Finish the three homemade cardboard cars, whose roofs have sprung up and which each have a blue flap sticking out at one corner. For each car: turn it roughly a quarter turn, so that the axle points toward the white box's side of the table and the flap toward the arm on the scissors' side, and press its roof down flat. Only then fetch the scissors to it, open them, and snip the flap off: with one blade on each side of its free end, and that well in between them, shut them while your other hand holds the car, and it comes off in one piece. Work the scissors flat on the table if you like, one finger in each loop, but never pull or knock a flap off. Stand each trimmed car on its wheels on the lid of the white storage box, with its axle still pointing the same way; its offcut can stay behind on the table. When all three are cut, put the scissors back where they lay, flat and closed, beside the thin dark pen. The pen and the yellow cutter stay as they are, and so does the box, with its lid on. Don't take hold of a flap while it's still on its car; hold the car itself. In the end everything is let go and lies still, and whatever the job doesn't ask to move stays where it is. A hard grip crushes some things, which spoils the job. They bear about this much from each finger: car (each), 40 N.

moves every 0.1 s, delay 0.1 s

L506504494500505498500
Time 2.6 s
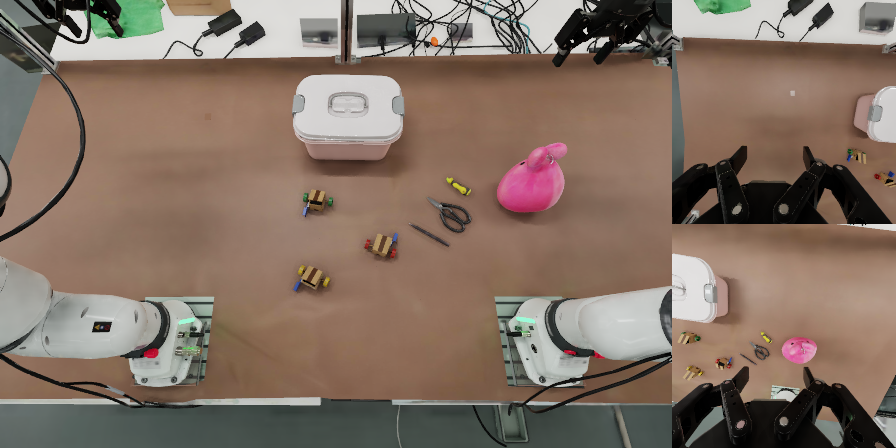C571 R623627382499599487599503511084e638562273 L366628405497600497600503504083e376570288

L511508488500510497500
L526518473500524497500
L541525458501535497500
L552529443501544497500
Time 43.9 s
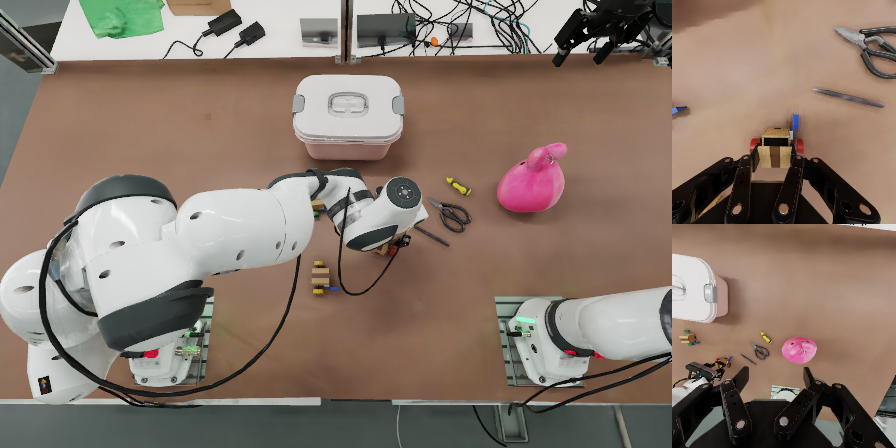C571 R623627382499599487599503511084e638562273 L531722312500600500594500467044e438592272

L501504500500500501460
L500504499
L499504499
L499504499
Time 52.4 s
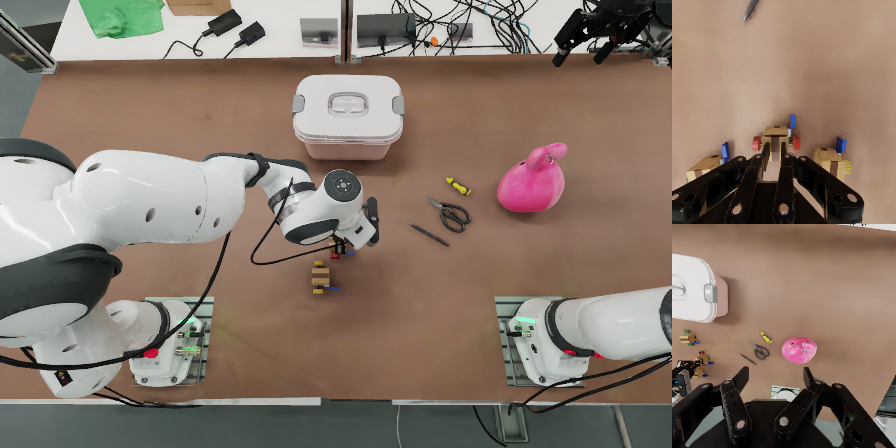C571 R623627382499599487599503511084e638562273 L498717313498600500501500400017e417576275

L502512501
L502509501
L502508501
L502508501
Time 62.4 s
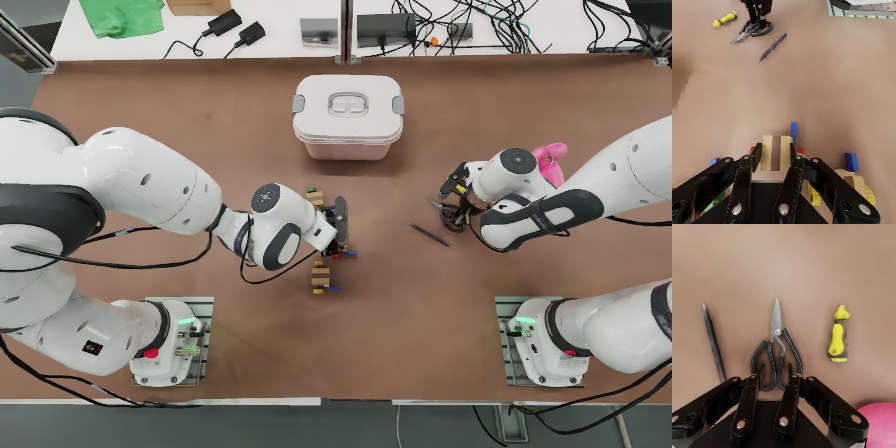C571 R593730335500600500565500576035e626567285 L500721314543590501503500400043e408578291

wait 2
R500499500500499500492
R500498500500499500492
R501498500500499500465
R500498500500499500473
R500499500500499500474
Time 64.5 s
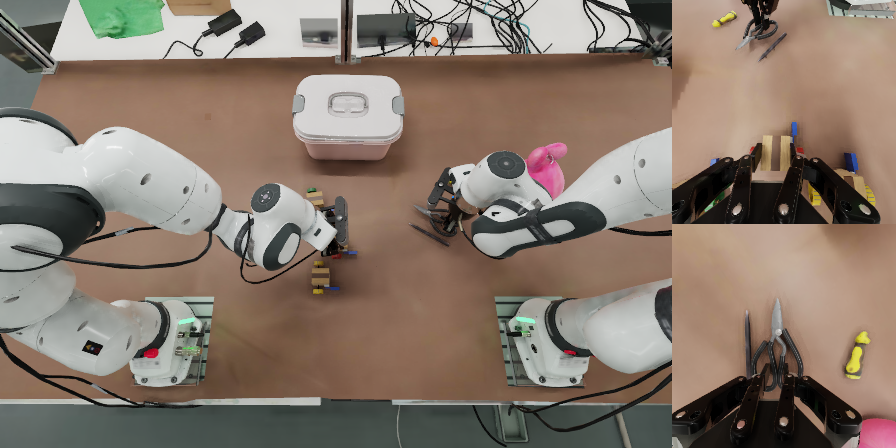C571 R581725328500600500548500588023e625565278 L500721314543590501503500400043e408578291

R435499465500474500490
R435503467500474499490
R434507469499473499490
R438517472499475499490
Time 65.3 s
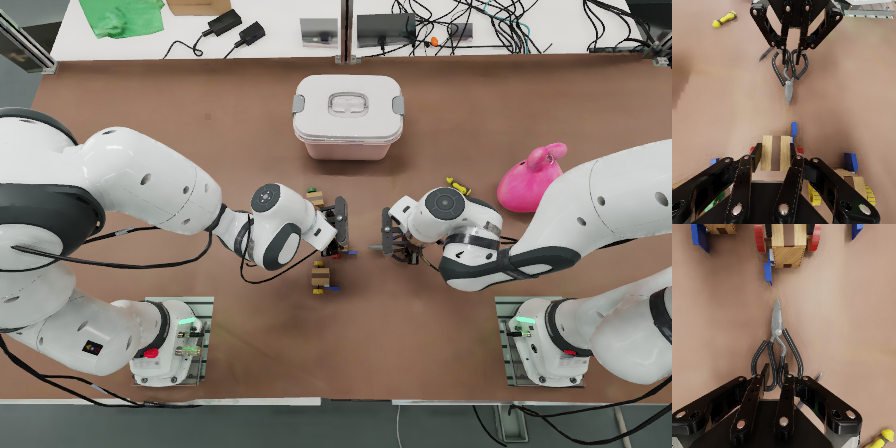C571 R548724309500600501501499600023e615568278 L500721314543590501503500400043e408578291

R489516500
R492513502
R493511501
R493511500
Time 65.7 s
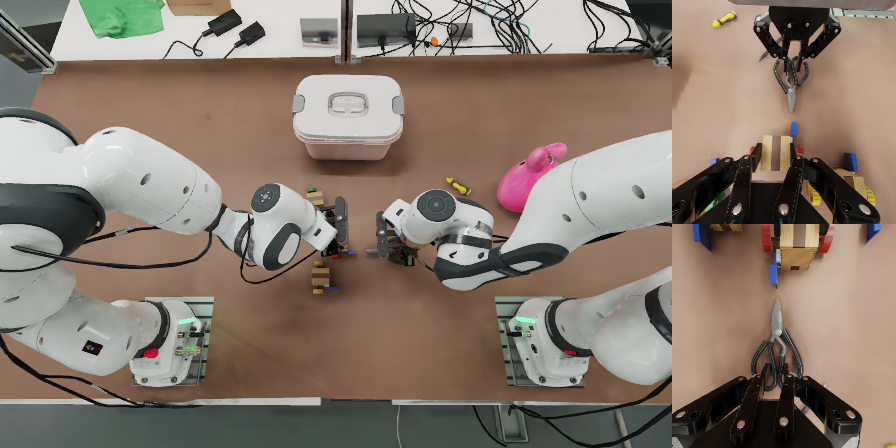C571 R547727308500600500498500600023e613570281 L500721314543590501503500400043e408578291

R493512500
R493513499
R493513499
R492513499
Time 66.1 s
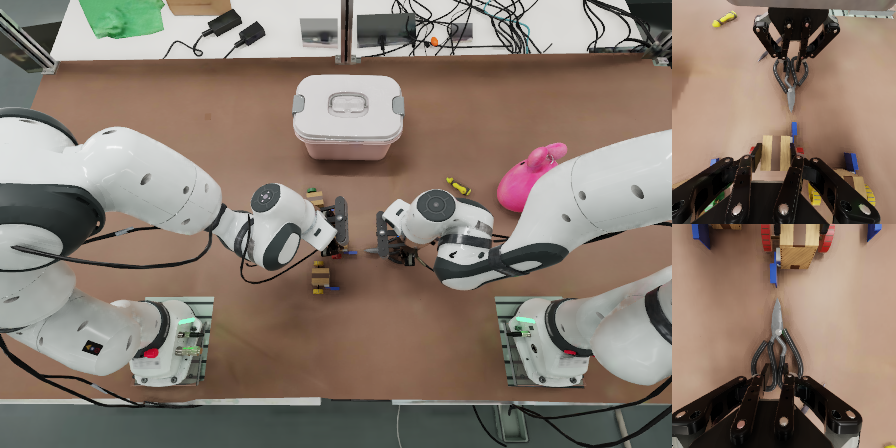C571 R547727308500600500497500600023e612570281 L500721314543590501503500400043e408578291

R491512499
R491512500
R491511500
R492511500500501501515
R492511499500501501515
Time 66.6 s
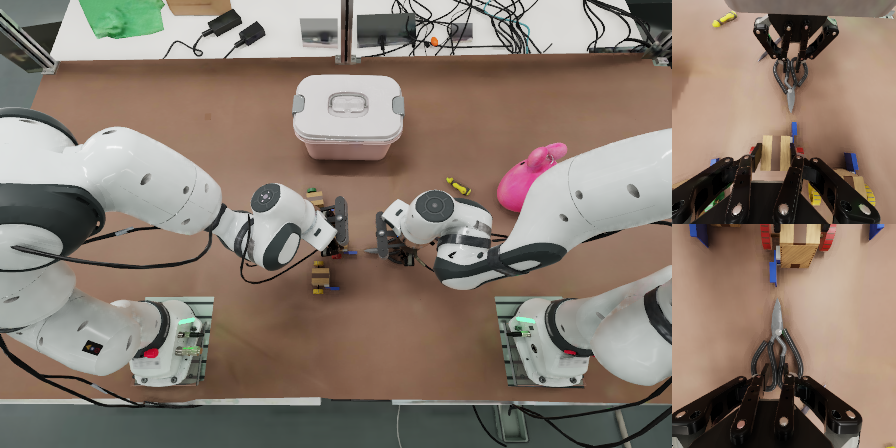C571 R547728309501600500497500600023e612570282 L500721314543590501503500400043e408578291

R494508499500501501515
R497505499500501500508
hold
hold
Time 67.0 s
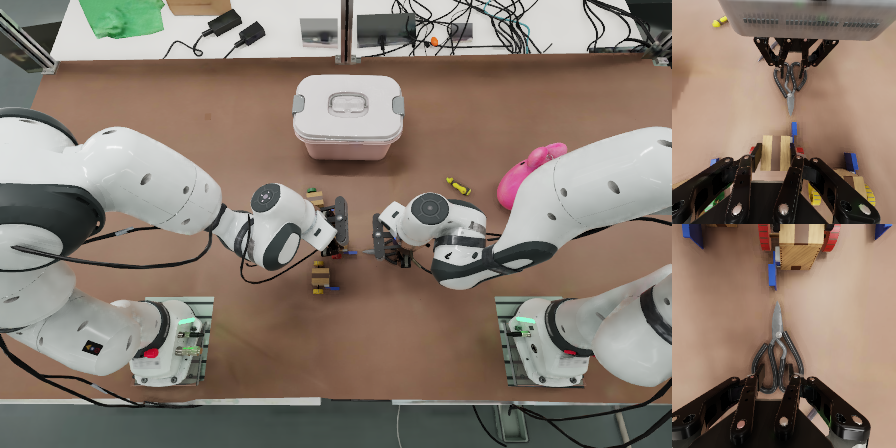C571 R545731308500600500497500600038e609572284 L500721314543590501503500400043e408578291

R502498500
R502498500
R502498500
R502498500
R502498500
R502498500
R502498500
R502498500
R502498500
R502499500500500500508
R502501500500500500508
R502503500500500500516
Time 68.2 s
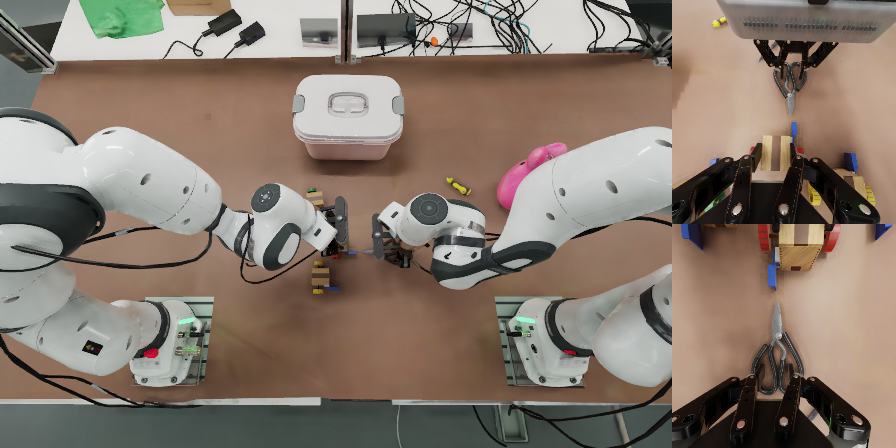C571 R544731308500600500498500600042e609572284 L500721314543590501503500400043e408578291

R502505500500500500509
R502504499500500500508
R501504498
R500504497
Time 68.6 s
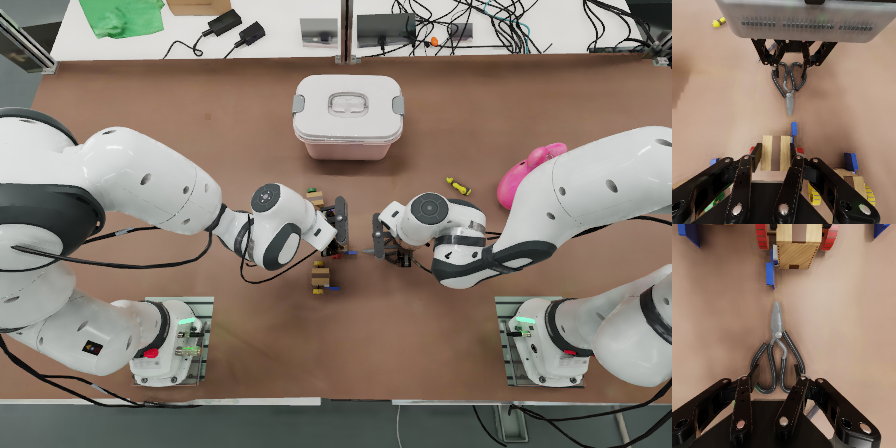C571 R545731309500600500497500600055e609572284 L500721314543590501503500400043e408578291

R500504497
R500504497
R500504498
R500504498
R500504498
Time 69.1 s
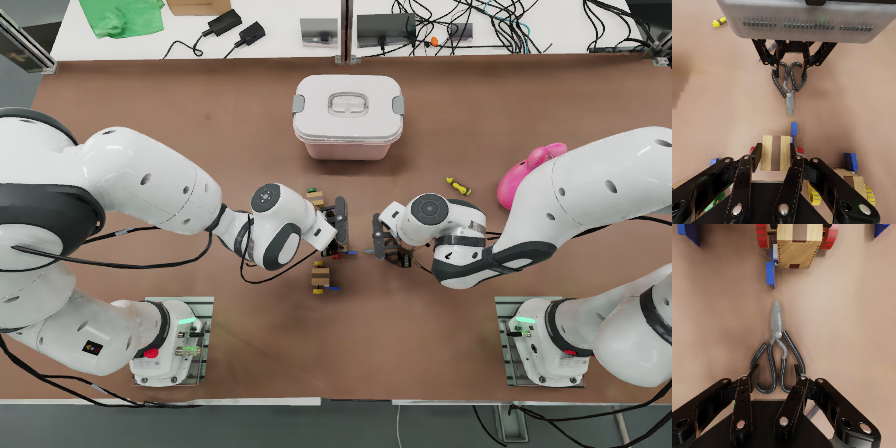C571 R545731309500600501497499600055e609572284 L500721314543590501503500400043e408578291

R500503498
R499503498
R499503499
R499502499
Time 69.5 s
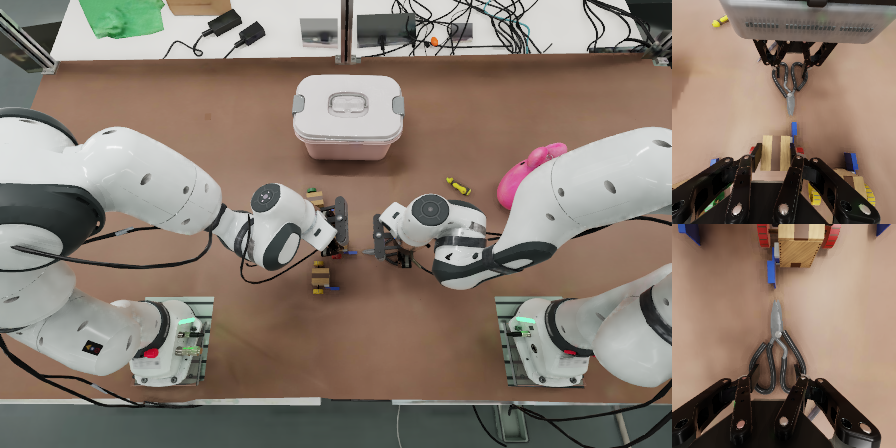C571 R545731308500600500497500600055e609572284 L500721314543590501503500400043e408578291

hold
hold
hold
R499499501
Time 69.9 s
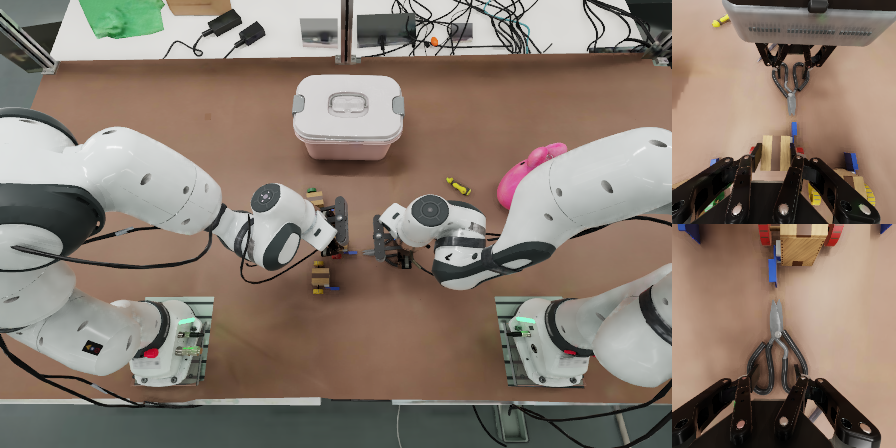C571 R545732308500600500497500600055e609573284 L500721314543590501503500400043e408578291

R499499502
R499499502
R499499502
R499499502
R499500502500501500507
R499501502500501500507
R499502502500500500513
R499503501500500500507
R499504501500500500514
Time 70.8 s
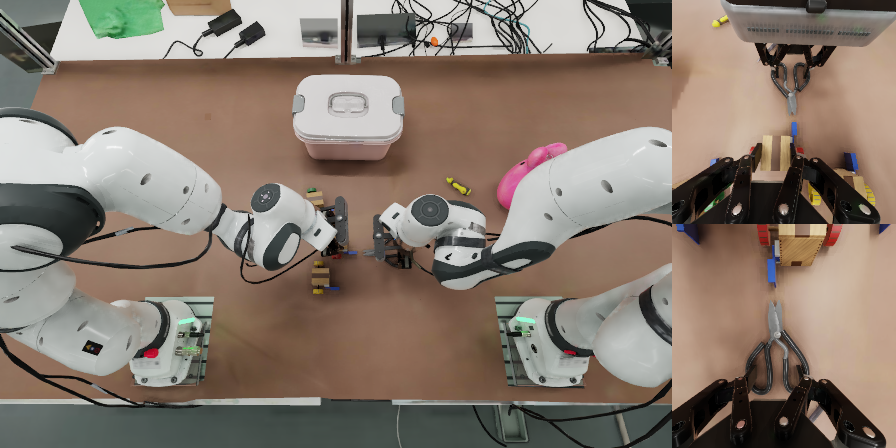C571 R545732308500600500498500600065e608573284 L500721314543590501503500400043e408578291

R499505501500500500508
R499505500500500500514
R498506500500500500507
R499505500500500500506
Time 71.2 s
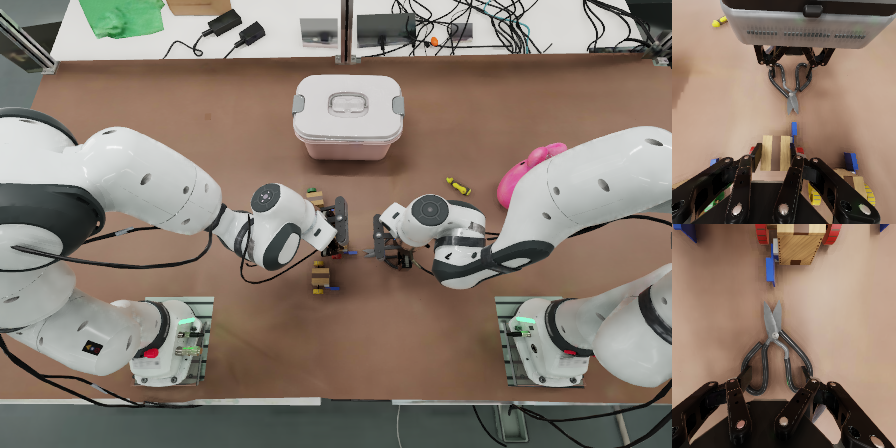C571 R545733308500600500498500600080e608573285 L500721314543590501503500400043e408578291

R499504500
R499503500
R499502500
R499502500
R499502500
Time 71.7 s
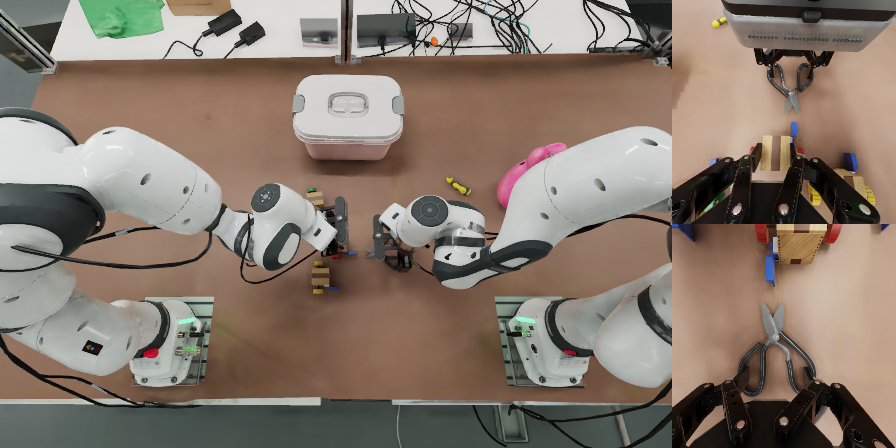C571 R545733308500600500498500600082e608574285 L500721314543590501503500400043e408578291

hold
hold
hold
hold
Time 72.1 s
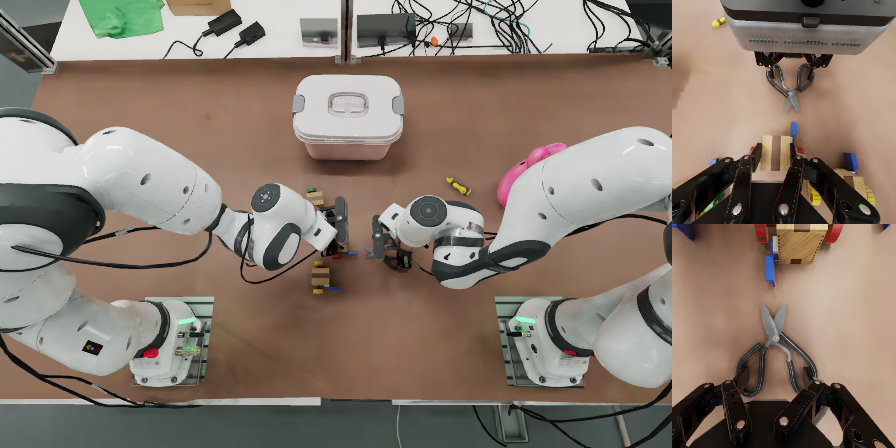C571 R545734308500600500498500600082e607574286 L500721314543590501503500400043e408578291

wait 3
R500496500 L500499499
R500492500 L502498499
R500492500 L505496499
R500492500 L508494498
R501492499 L511493499
R501492499 L512492500
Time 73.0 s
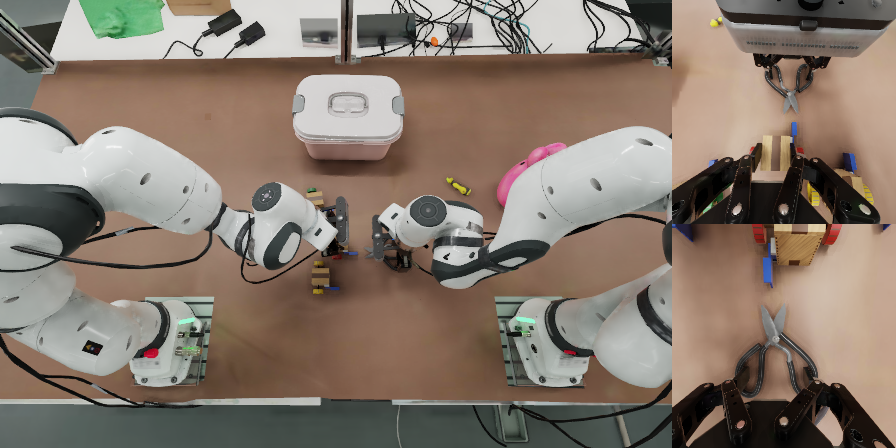C571 R544734308500600500498500600082e607574286 L500721313543591500502499400043e408578291

R502493499 L514492502
R503493500 L515493504
R505495500 L516493505502498500490
R505497499 L517494506502498500490
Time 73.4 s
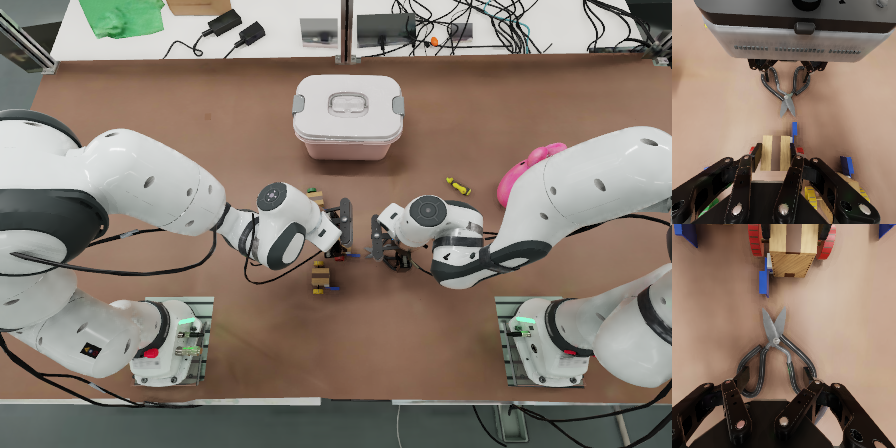C571 R544733309499600500498500600082e608574285 L503721312542591498500498400043e409578290

R505499498 L518494507502498500490
R504500498 L518495507502498500490
R503501498 L516495507502498499490
L515496507502498499490
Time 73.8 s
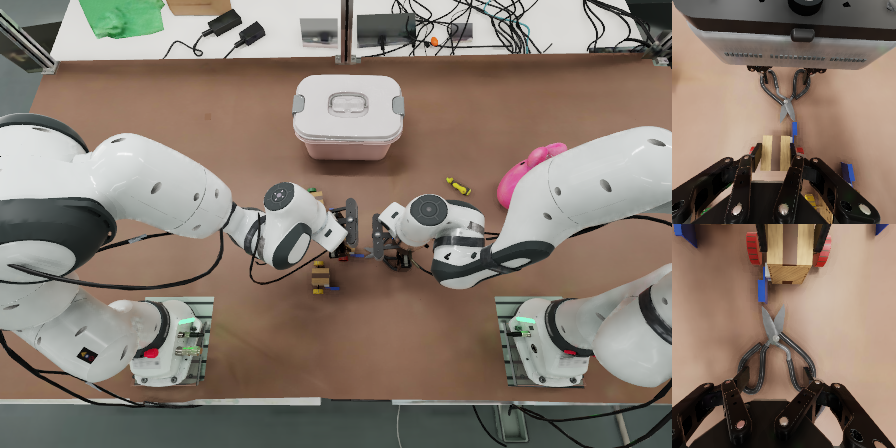C571 R545732308500600500499500600082e608573285 L506721312541591498500498400043e412579288

L513496508502497499490
L513496509502497499490
L513496509502497499490
L513497509502498498490
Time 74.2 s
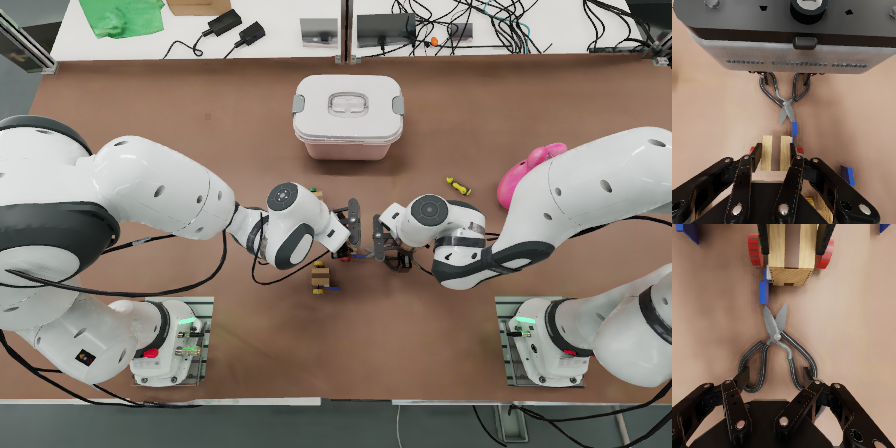C571 R545732308500600500498500600082e608573285 L507721312541591498500498400043e413579287

L513497508502498498490
L513497509503498498490
L513497509503498498490
L514497509502498498490
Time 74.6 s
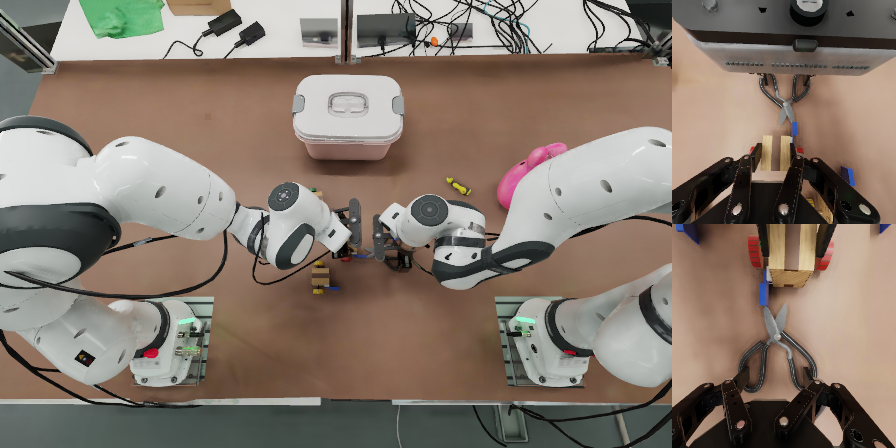C571 R545732308500600500498500600082e608573285 L507721312541591498500498400043e413579287

L513498509502497498490
L513499509502497498490
L513500509502497498490
L513500509502497498490
L513500509502497498490
L513500509502498498490
L513500509502498498490
L511501509502498498490
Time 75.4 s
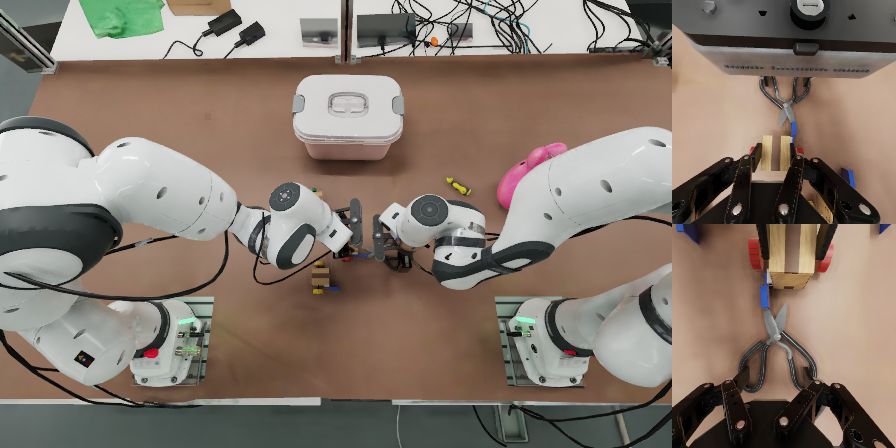C571 R545732308500600500498500600082e608573285 L508721312541591498500498400043e414579287

L508500507502498498490
L504500505
L501500503
hold
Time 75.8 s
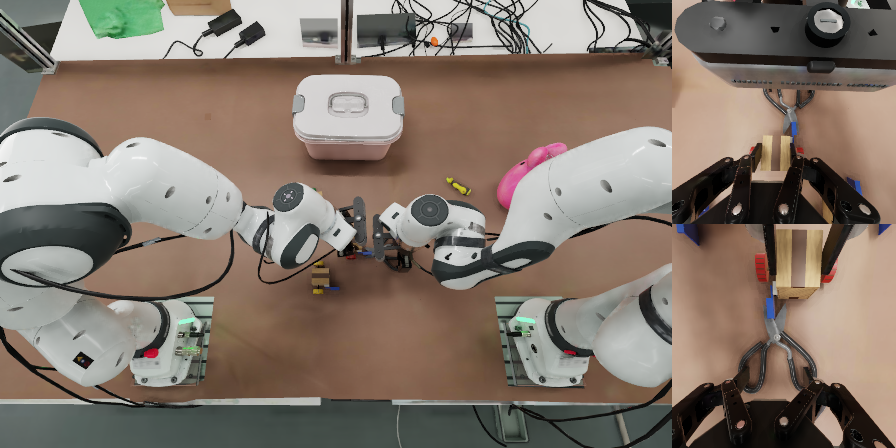C571 R545732308500600500498500600082e608573285 L511721313542591500502499400043e415580288

L498500501
L498500501
L498500501
L498500501
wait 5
R500500500500500500486 L499500500
R500500500500500500486 L500500500
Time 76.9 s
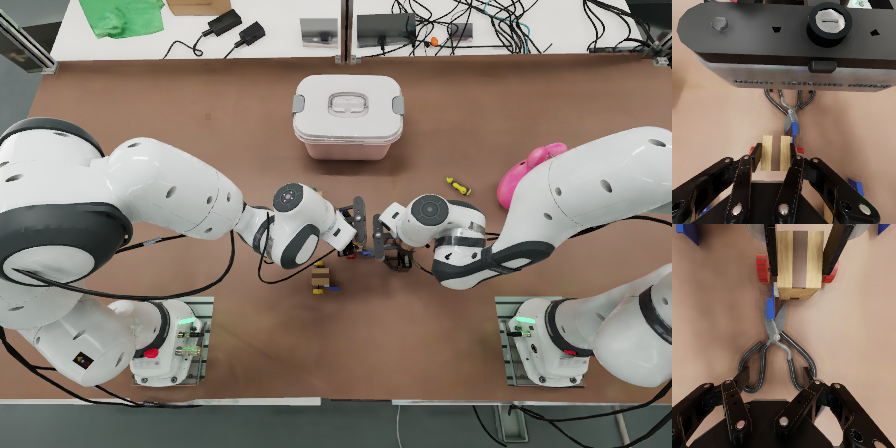C571 R545732308500600500498500600082e608573285 L511722314543590501502500400043e415581288

R500499500500500500480
R500498500500500500492
R500498500500500500486
R500497500500500500493
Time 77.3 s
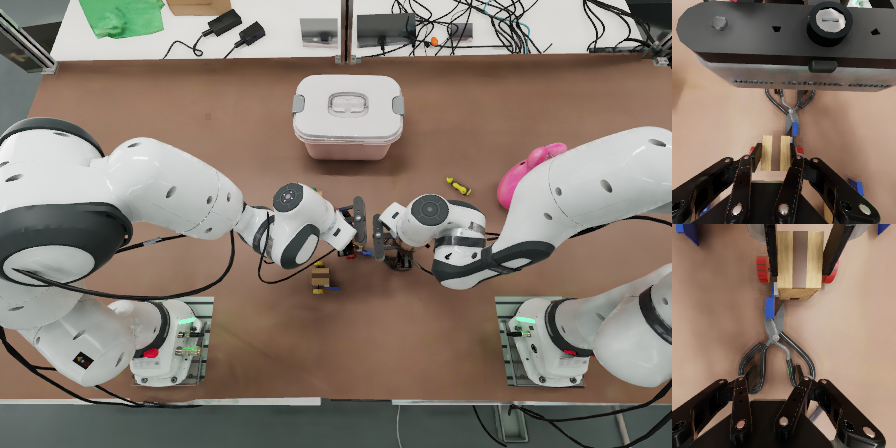C571 R545732308500600500498500600061e608573285 L511722314543590501502500400043e415581288

R500497500500500500486
R500496499500500500493
R501496499500500500485
R501496499500500500492
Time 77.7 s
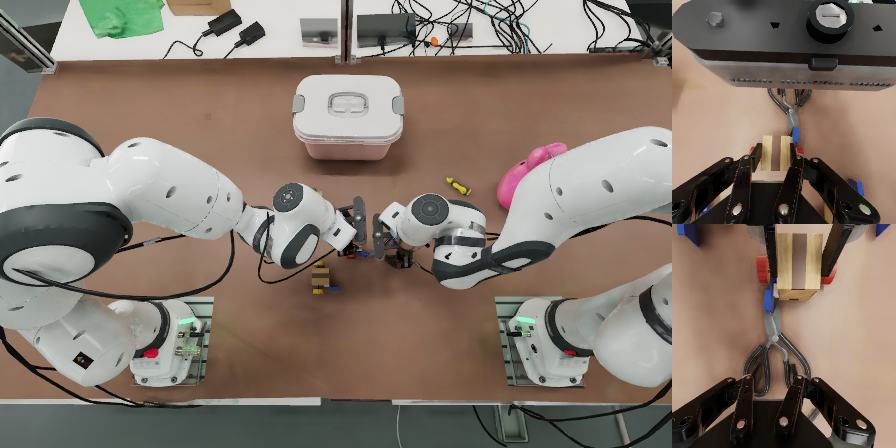C571 R545732309500600500498500600046e609573284 L511722314543590501502500400043e415581288

R501496499500500499484
R501496498500500499491
R501496498500500499480
R499497498500500500485
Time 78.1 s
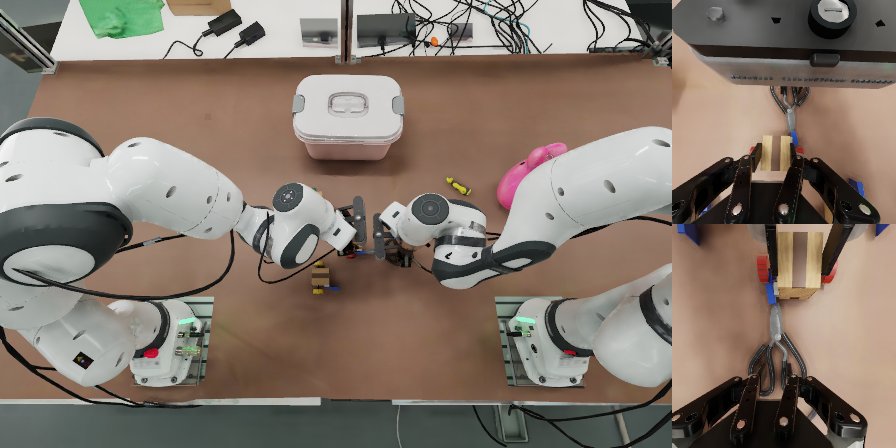C571 R545731309500600500498500600032e609572284 L511722314543590501502500400043e415581288

R497497499500500500470
R496497499500500501470
R494497499500500501474
R494497499500500501474
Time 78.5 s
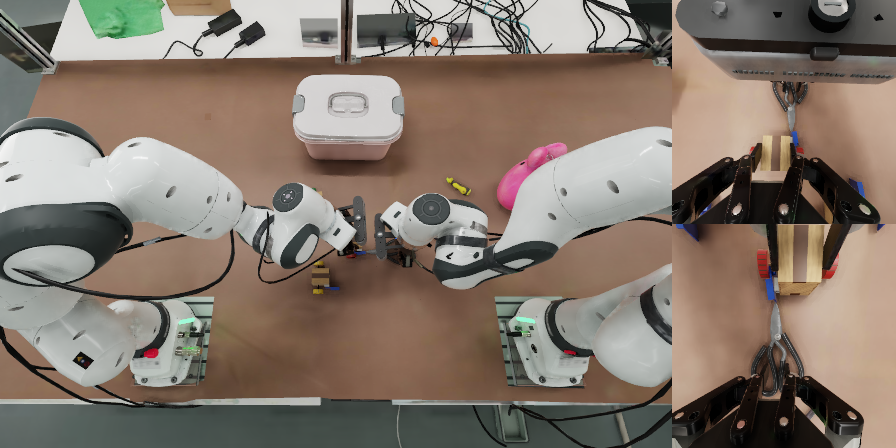C571 R546731308501600500498500600026e609572284 L511722314543590501503500400043e415581288

R494497500500500501474
R494497500
R494497501
R494498501
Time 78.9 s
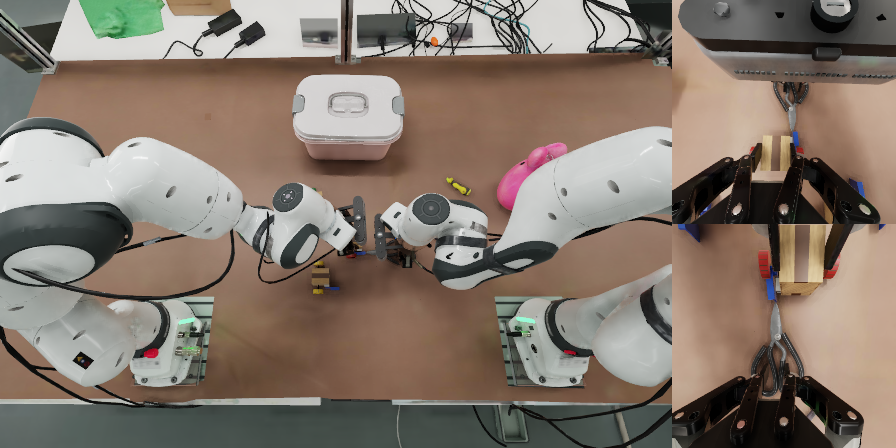C571 R546731308501600499498501600026e610572284 L511722314543590501503500400043e415581288

R494498501
R494498502
R494497502
R496497502
R499498502
R504495502
R508493502
R509488502 L501496498
R509485501 L501492498
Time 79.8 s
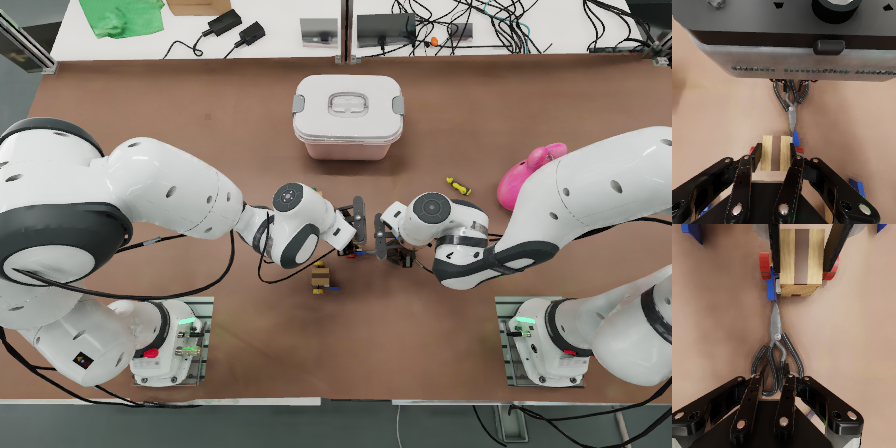C571 R546730308500600499498501600026e610572283 L511722314543591501503500400043e415581288

R508487500 L501483498
R508491499 L501474498
R509496499 L501470498
R511501498 L502467498
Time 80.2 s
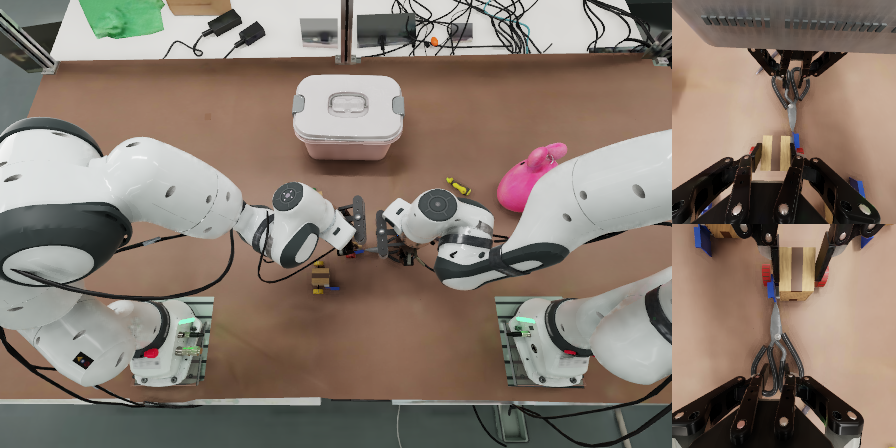C571 R545726309498600500498500600026e613570281 L510721315542591501503500400043e415580287

R513503498 L503469497
R512504498 L503473496
R511504499 L503477494
R510503499 L502480493
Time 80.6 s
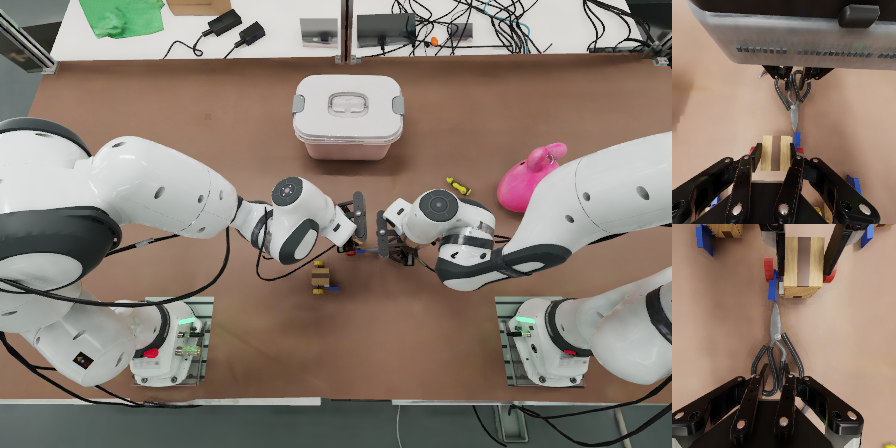C571 R546726308498600500498500600026e613569280 L511718316542591501503500400043e413578286

R509503500 L501482493
R508502500 L500483493
R506501501 L499485494
R503500501 L498489495
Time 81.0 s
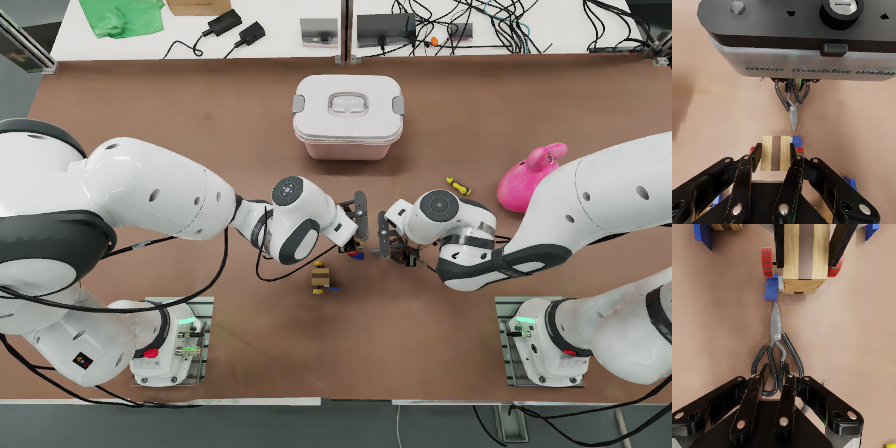C571 R548727308500600500498500600026e613569280 L512715315543590501503500400043e413577284

L497494496
L496499497
L497502498
L499503499
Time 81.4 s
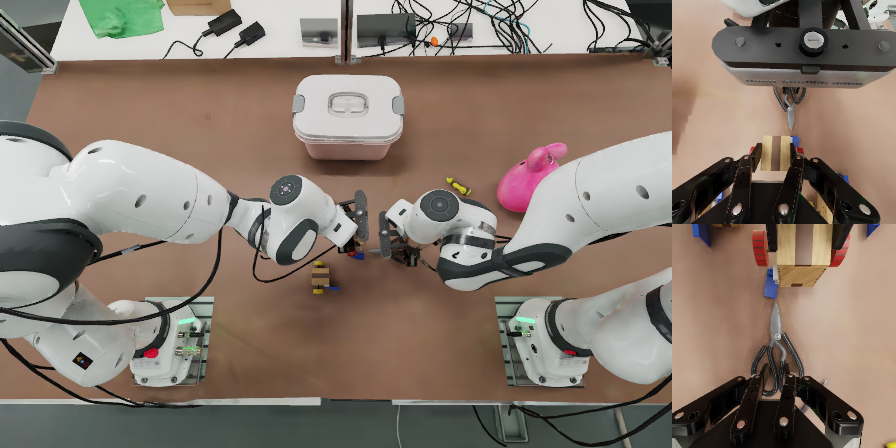C571 R548727308500600500498500600026e613569280 L511713314542591501502500400043e411575282

L501502501
L502501502
L502501502
L502501502
L502501502
L502501502
L502501502
L503501502
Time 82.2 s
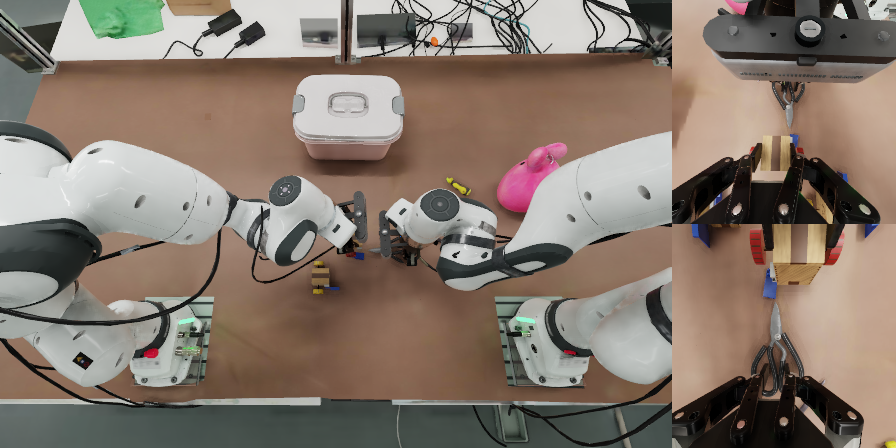C571 R548726308500600500498500600026e614569280 L510713313542591501502500400043e411575282

L503501501
L503501501
L503501501
L504495507
L505489514
L509473532
L510459546
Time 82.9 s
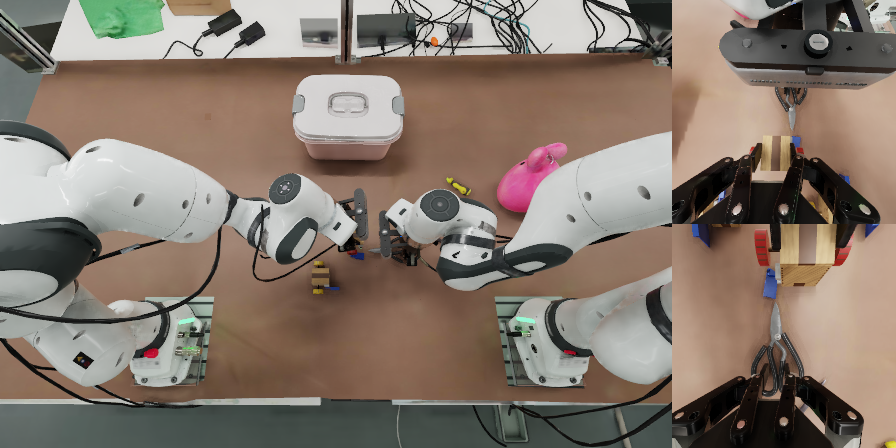C571 R548726308500600500498500600026e614569280 L512711316543590502503500400043e411575282

L511445559500502502490
L510436566501503502490
L508433567501503503490
L508434566500503503490
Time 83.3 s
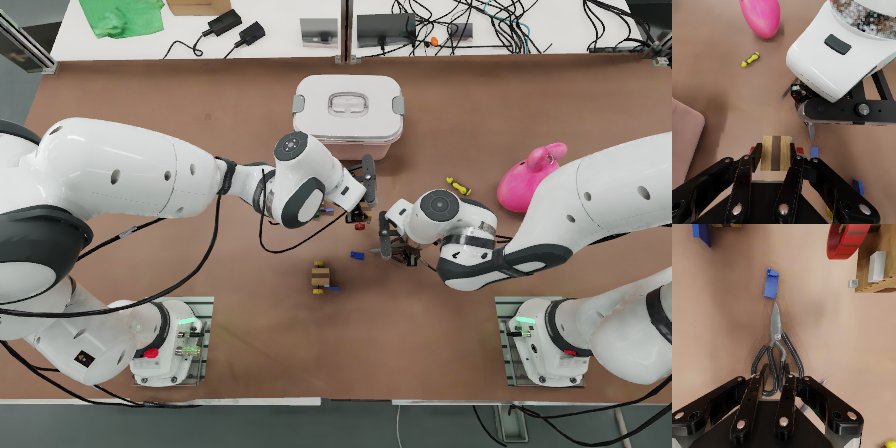C571 R548726308500600500498500600026e613569280 L517697333544590501503500400043e408574282

L508442565500502503490
L509450565500502503490
L511469566500502503490
L514486568500502503490
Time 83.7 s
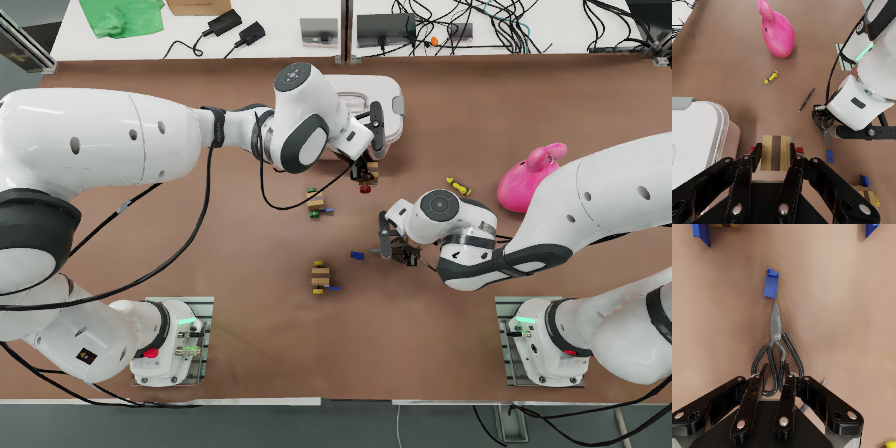C571 R548726308500600500498500600026e613569280 L519677352545590501501500400043e406574285

L517502570500502503490
L519511573499502503490
L520513574499502503490
L519512575500502503490
